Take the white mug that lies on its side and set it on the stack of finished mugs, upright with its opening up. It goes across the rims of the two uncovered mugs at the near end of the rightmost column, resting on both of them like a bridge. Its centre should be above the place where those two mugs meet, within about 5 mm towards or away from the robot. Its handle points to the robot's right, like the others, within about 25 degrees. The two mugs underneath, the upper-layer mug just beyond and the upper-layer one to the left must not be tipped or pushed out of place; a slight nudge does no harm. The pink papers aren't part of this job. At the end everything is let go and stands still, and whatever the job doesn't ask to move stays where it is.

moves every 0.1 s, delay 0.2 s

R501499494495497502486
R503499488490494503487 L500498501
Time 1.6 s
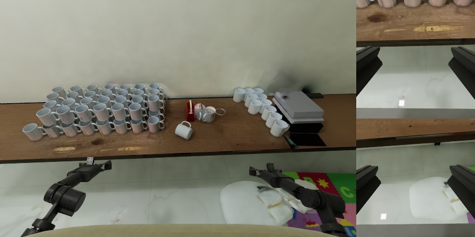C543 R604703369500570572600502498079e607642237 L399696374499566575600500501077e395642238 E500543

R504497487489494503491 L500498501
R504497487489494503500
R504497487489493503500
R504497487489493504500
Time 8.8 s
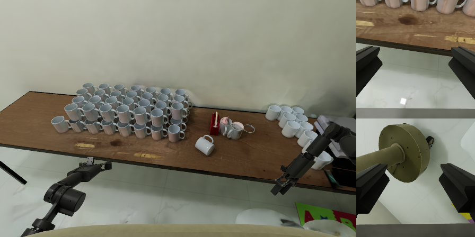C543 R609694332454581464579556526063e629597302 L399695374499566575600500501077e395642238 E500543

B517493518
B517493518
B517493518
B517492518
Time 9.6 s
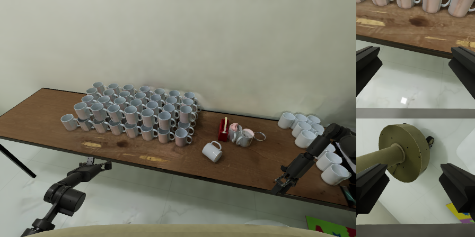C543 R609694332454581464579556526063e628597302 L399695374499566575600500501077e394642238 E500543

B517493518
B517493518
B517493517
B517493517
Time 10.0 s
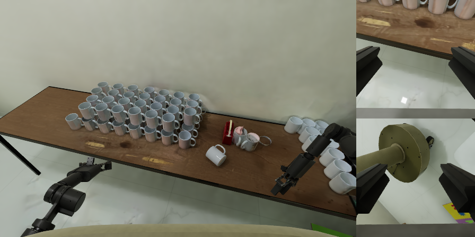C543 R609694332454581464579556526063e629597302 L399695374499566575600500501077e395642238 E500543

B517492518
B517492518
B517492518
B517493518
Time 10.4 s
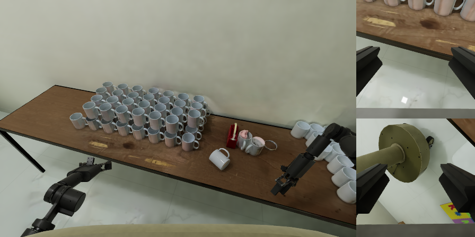C543 R609694332454581464579556526063e629597302 L399695374499566575600500501077e395642238 E500543

B517493518
B517493518
B517493518
B517493518
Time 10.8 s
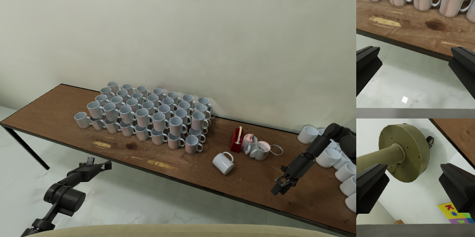C543 R609694332454581464579556526063e629597302 L399695374499566575600500501077e395642238 E500543

B518493518
B518494518
B518494518
B518494518
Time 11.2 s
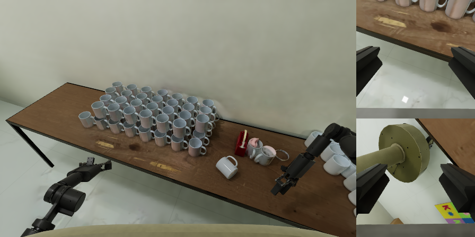C543 R609694332454581464579556526063e628597302 L399695374499566575600500501077e395642238 E500543

B518494518
B518495518
B518495518
B518495517
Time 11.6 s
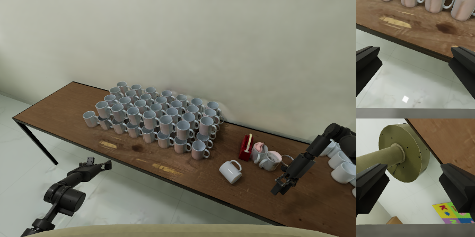C543 R609694332454581464579556526063e629597302 L399695374499566575600500501077e395642238 E500543

B518495518
B518495518
B518495518
B518495518
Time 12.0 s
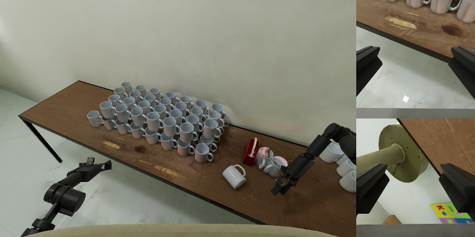C543 R609694332454581464579556526063e629597302 L399695374499566575600500501077e395642238 E500543

B518495518
B518495518
B518495518
B518495518
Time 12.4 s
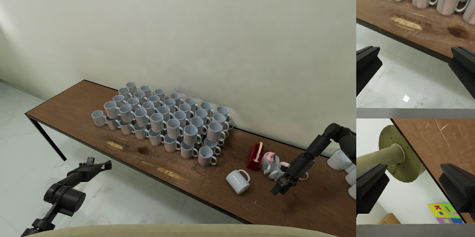C543 R609694332454581464579556526063e629597302 L399695374499566575600500501077e395642238 E500543

B518495518
B518495518
B518495518
B518495518
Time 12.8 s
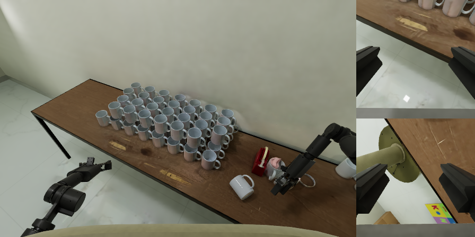C543 R609694332454581464579556526063e629597302 L399695374499566575600500501077e395642238 E500543

B518495518
B518495518
B519495517
B519494518
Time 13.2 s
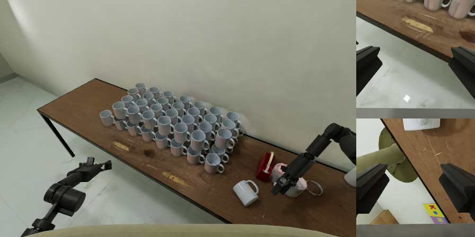C543 R609694332454581464579556526063e629597302 L399695374499566575600500501077e395642239 E500543

B519494518
B518494518
B518495518
B518495518
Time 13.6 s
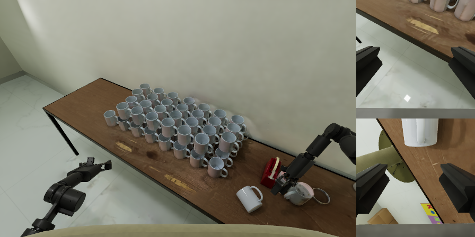C543 R609694332454581464579556526063e628597302 L399695374499566575600500501077e394642238 E500543

B518495518
B518495518
B518495518
B518495518
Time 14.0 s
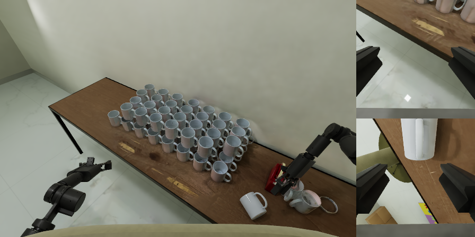C543 R609694332454581464579556526063e629597302 L399695374499566575600500501077e395642238 E500543

B514496512
B509498507
hold
hold
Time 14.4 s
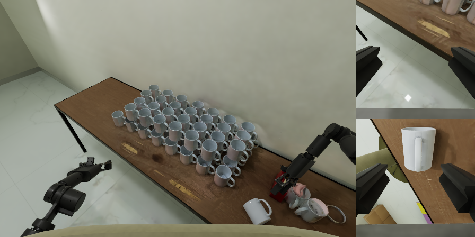C543 R609694332454581464579556526063e629597302 L399695374499566575600500501077e394642238 E500543

hold
hold
R497505499499500499479e495497504
R494511499499500499479e492498505
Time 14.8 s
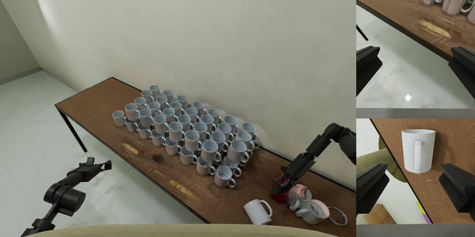C543 R609694332454581464579556526063e628596302 L399695374499566575600500501077e395642238 E500543

R494512500500500499486
R494512499
R493512498
R493512498
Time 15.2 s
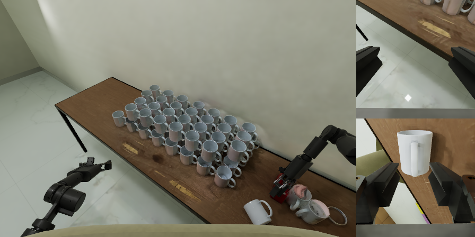C543 R608699332456582464580554526040e626596304 L399695374499566575600500501077e395642238 E500543

R494512498
R494511498499500499500
R495510498
R495509498
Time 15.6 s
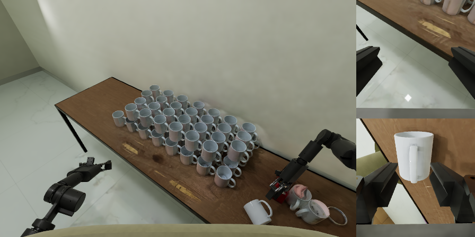C543 R605704331456582464580554526040e624598304 L399695374499566575600500501077e395642238 E500543

R496508498
R496508498
R497507498
R498504499
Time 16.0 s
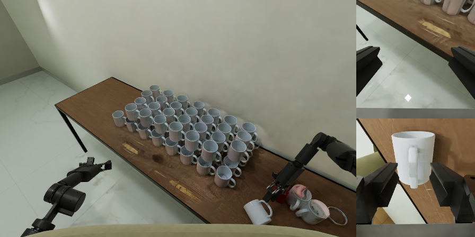C543 R603707330457583464581553525040e622600303 L399695374499566575600500501077e395642238 E500543

R498504499
R498505498
R498505498
R498504499
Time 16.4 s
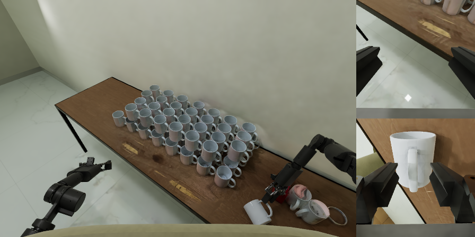C543 R602710329457583464581553525040e621602303 L399695374499566575600500501077e395642238 E500543

R498504499
R498503499
R498503498
R498503499
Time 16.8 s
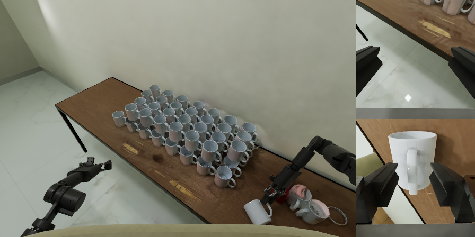C543 R601711328457582463581553525040e620603303 L399695374499566575600500501077e395642238 E500543

R499503499
R499503499
R498504498
R498504498
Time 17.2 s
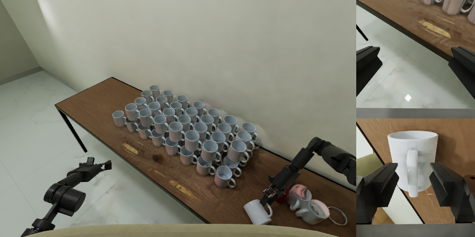C543 R601712328457582463581553525040e619603303 L399695374499566575600500501077e395642238 E500543

R498503499
R499502500
R499502499
R499503498
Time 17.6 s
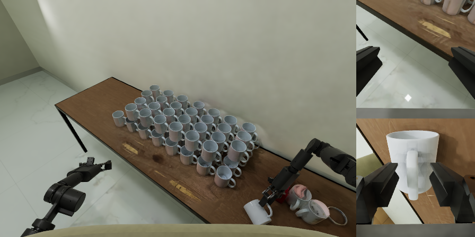C543 R600714327457582463581553525040e619604303 L399695374499566575600500501077e395642238 E500543

R499502499
hold
hold
hold
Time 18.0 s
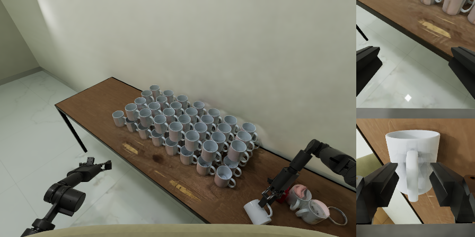C543 R599714327457582463581554525040e618604303 L399695374499566575600500501077e395642238 E500543

hold
R500500500500500500460
R500500500500500500460
R500500500500500500472
R500500500500500499488
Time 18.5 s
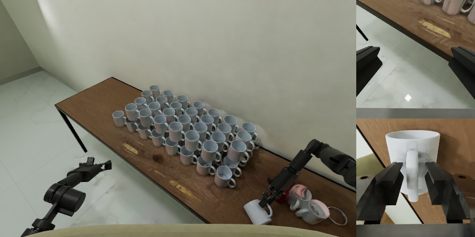C543 R599714327457582463580554526013e618604303 L399695374499566575600500501077e395642238 E500543

R500500500500500500488
R500500500500500500488
R500494501501500500490
R500488500503500501490
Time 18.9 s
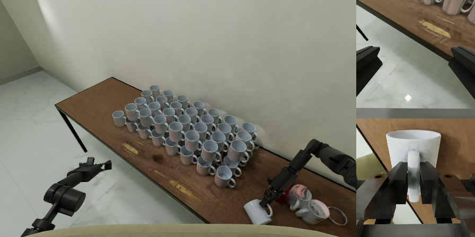C543 R599714327457582463581553526013e618603303 L399695374499566575600500501077e395641238 E500543

R500484500503500501490
R500484500503500500490
R499485500503500501490 L500503500
R497488497505500502490e488523472 L501508500e504489500
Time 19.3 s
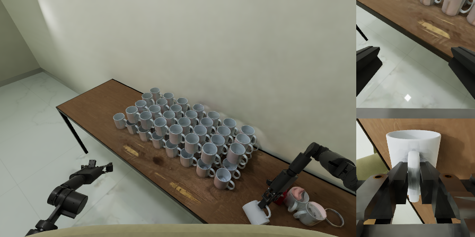C543 R601716329456584467580553528013e617610299 L399701374500566575600499501077e396643238 E500543

R498488500508500502490e490516475 L500507499e504489500
R498485502508500503490 L500503499
R497487504510500504490 L500505500
R496488506512500504490 L500505500
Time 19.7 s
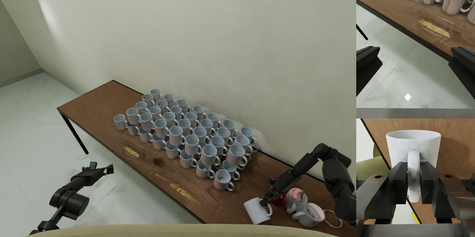C543 R600713329454585476579552533013e612624287 L399704374500566575600499501077e396643238 E500543

R495489507514500504490 L501504500
R495489508515500505490
R495490508516499505490
R495491509516500505490
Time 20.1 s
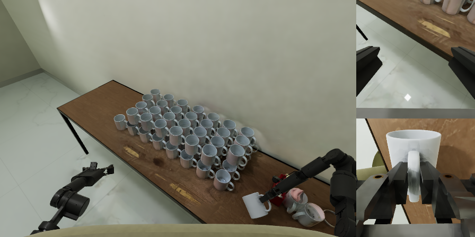C543 R598709332449586491576549542013e610631277 L399705374500566575600499501077e396643238 E500543

R494490510517500506490
R494490510517500506490
R494490509517500506490
R494489510517500506490
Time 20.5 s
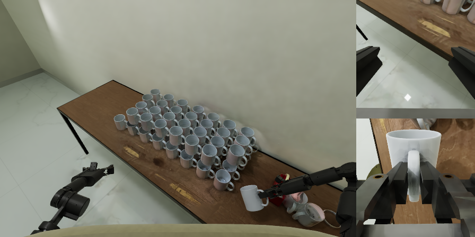C543 R596705336442581512572543555013e608636267 L399705374500566575600499501077e396643238 E500543

R494489510517500506490
R494489510517500506490
R495489510517501506490
R495489510517501506490
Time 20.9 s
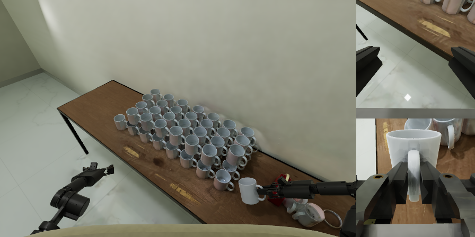C543 R595701340436570532568533566013e605640260 L399705374500566575600499501077e397643238 E500543

R493490511516500506490
R493491512516500506490
R492492512515500505490
R492494512513500505490
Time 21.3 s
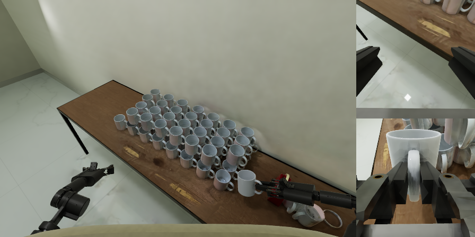C543 R593697345430554548566520572013e602641256 L399705374500566575600499501077e397643238 E500543

R491496512511500504490e503498500
R491498512508500503490e503498501
R491499510507500503490
R492498510507500503490
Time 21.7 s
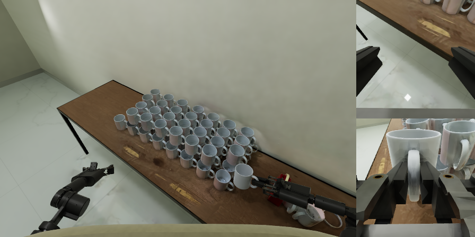C543 R588696350427538557565510575013e602641256 L399705374500566575600499501077e397643238 E500543

R494498508506500502490
R494499507504500502490
R494500507503500502490
R494499507503500501490
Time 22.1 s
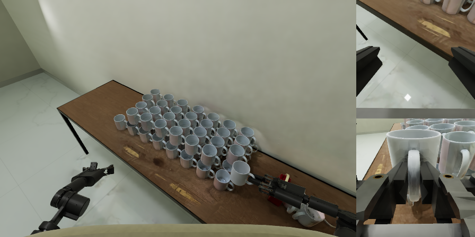C543 R586696353427531561565506576013e602640258 L399705374500566575600499501077e397643238 E500543

R495499506503500501490
R496500505
R495500504502500501490
R496499504
